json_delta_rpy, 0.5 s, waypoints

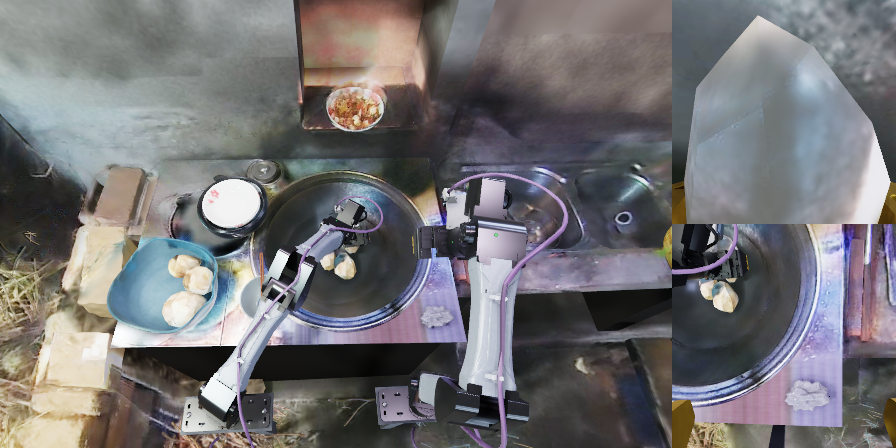R 275 -269 470, 45 1 -89, 0 -100 -2, 93. L 525 -106 54, 38 -24 -89, -4 -97 25, 70. Camera -86 -16 1157, 52 -3 -85, -5 -100 1

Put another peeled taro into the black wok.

{"right": {"position": {"x": -0.2, "y": -0.2, "z": 0.1}, "rotation": {"roll": 0.0, "pitch": 0.0, "yaw": -0.1}}, "left": {"position": {"x": -6.0, "y": 0.4, "z": -18.4}, "rotation": {"roll": 0.6, "pitch": 0.6, "yaw": -0.3}, "grip": 0.31}}
